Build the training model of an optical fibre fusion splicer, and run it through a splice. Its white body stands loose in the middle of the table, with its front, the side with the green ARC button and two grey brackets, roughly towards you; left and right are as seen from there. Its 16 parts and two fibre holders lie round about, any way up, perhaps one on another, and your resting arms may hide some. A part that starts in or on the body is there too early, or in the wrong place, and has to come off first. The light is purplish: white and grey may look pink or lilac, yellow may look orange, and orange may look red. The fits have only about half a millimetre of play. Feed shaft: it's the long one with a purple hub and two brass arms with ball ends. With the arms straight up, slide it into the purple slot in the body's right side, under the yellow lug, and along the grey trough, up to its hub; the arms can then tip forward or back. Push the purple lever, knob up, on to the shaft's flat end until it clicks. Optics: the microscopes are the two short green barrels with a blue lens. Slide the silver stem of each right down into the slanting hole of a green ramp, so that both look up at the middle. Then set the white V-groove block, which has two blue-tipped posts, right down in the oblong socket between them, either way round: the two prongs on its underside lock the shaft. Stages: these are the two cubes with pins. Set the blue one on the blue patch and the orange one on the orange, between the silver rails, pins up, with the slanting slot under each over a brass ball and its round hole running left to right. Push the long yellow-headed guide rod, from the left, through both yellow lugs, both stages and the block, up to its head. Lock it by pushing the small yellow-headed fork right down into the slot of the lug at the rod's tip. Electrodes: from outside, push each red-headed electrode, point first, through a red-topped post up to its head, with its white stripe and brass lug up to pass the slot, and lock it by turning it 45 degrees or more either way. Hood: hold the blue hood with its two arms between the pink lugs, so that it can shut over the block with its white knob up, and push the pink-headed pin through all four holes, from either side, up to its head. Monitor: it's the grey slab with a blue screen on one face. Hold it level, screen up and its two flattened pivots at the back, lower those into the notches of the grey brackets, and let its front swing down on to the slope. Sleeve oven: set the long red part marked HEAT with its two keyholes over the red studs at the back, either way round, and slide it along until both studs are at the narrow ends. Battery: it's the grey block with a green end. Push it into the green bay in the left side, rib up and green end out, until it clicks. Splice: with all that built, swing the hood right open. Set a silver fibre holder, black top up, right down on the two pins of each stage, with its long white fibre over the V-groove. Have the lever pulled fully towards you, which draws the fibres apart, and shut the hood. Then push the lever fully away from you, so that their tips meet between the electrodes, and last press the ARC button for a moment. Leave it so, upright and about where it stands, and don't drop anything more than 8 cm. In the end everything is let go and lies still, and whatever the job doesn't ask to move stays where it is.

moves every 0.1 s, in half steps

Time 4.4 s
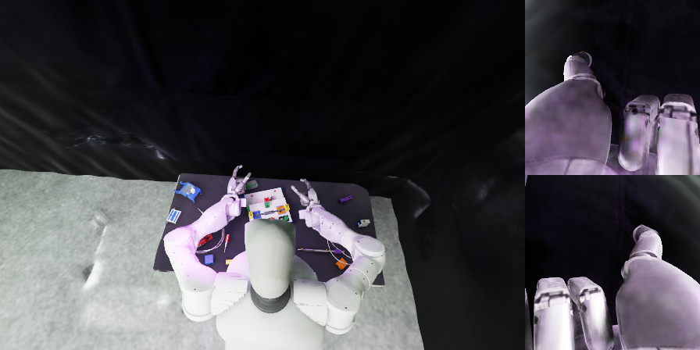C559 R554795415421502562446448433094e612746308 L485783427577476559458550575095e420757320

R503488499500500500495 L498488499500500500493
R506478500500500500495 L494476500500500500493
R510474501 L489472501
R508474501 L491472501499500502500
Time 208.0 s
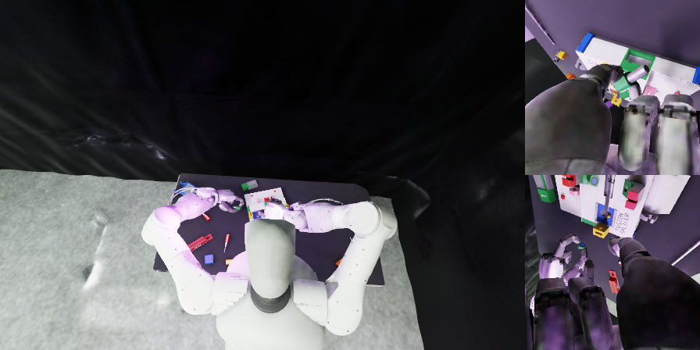C559 R514780368483587547589534470032e590681318 L475810386544586475552498585017e412721328

R499478485499508504500 L511492493496494494500
R498476487499508504500 L511492493496494494500
R498476487497508503500 L510490495496496494500
R497476484499508504500 L510490495494496492500
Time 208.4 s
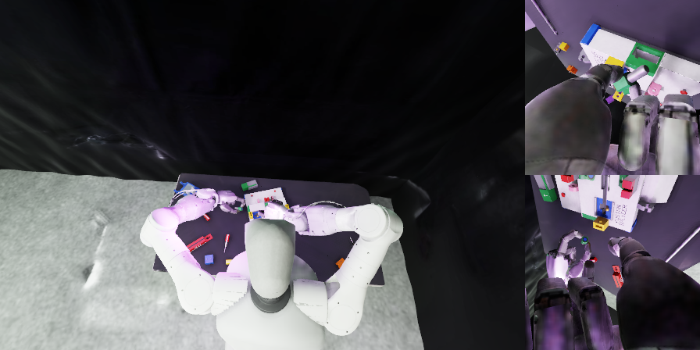C559 R513775364483587546586536464032e593678315 L477808385549583474549499587017e410722326

R497478484499508504500 L510492495494496492500
R498480489499506504500e523502489 L509494492496496494500
R499490496e521510494 L513488492494494494500e486510487
L516484491492492491500e484512484
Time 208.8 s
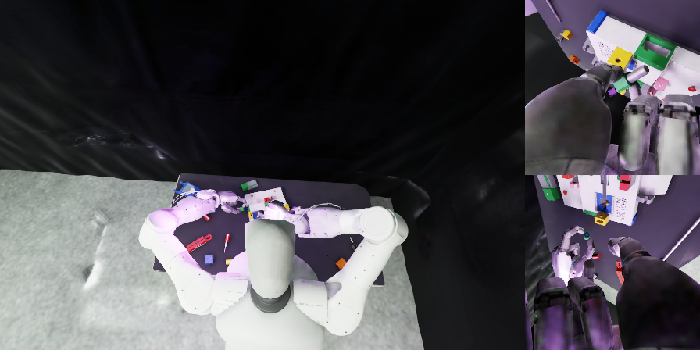C559 R513771362483587546583538460032e597678312 L480805383556578472545500589017e408723324

L517486489491492489500
L518486489491492489500
L513490492494494494500
L513490492494494494500
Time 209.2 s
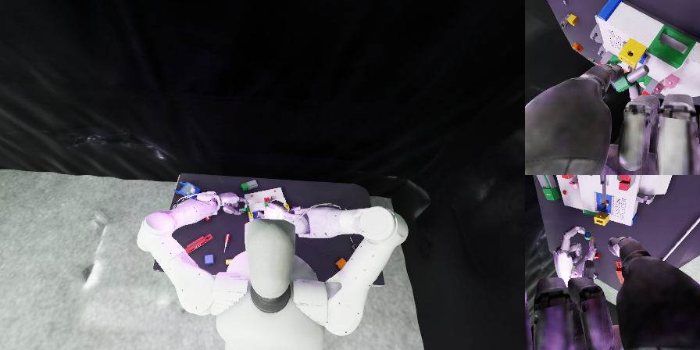C559 R513771362483587546583538460032e597678313 L483803381562573471541502591017e406724323

Re513512500 L518486491491492489500
Re515514501 L518486489491490489500
L517486487491490489500e486512485
L511488493494494492500e489514488
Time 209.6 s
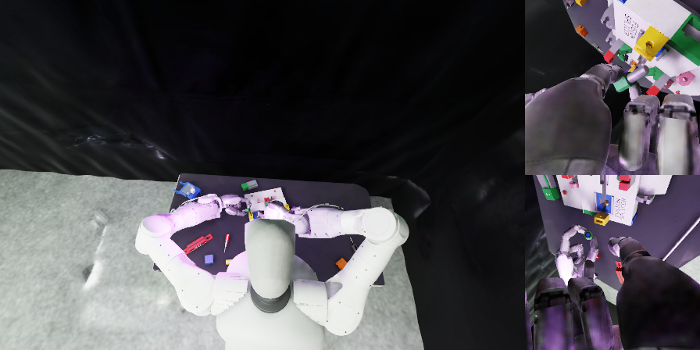C559 R513771362483587546583538460032e599680313 L487800379570566471535505594017e404725321

L511490493494494494500
L518486489492492491500
L519486487491492489500
Re511510499 L518486489491492489500
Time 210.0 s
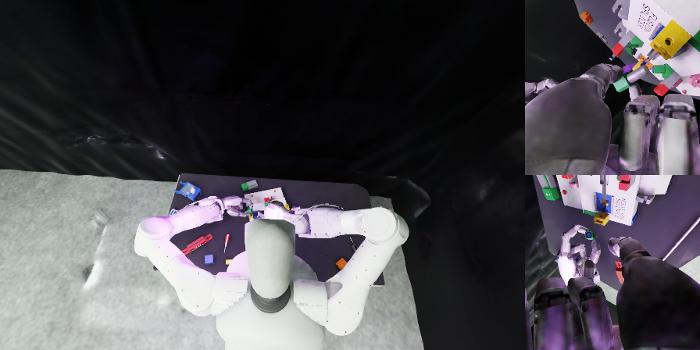C559 R513771362483587546584538460032e599680313 L491797377576558471529509595017e403727319

Re513512500 L513490494494494492500
L513488494494494492500
L517486489492492491500
L519486487491492489500
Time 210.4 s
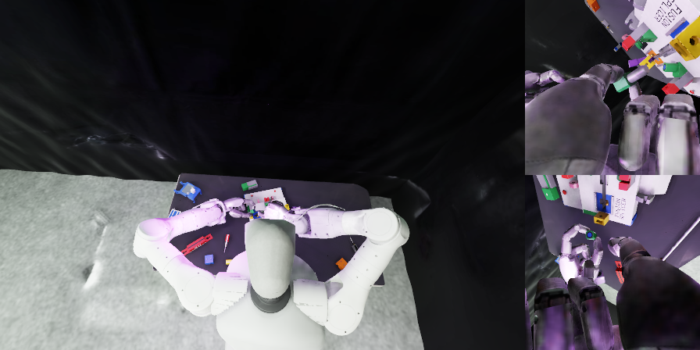C559 R513771362483587546583538460032e600681313 L495794375582551472525512596017e402727318

L518484489491492489500
L513490494494494494500e493512489
L513490494494494492500e493514489
Re511510499 L517488489491492489500
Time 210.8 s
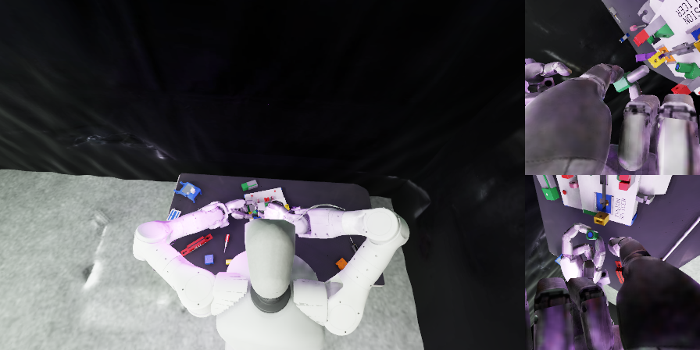C559 R513771362483587546584538460032e600682313 L498791373587543474521516596017e401729316

Re513512500 L518486489491492489500
L518486489491492490500
L513490492494494494500
L511490493496494494500
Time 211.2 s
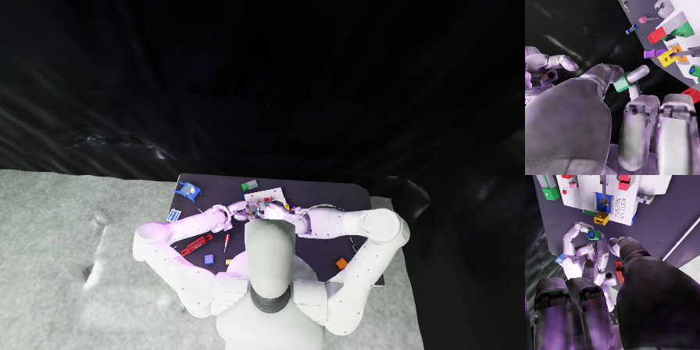C559 R513771362483587546583538460032e602683313 L502788371590536477517520596017e400730315

L513488492494492492500
L513488492494494492500
L513490494494494492500
L511492493494494494500
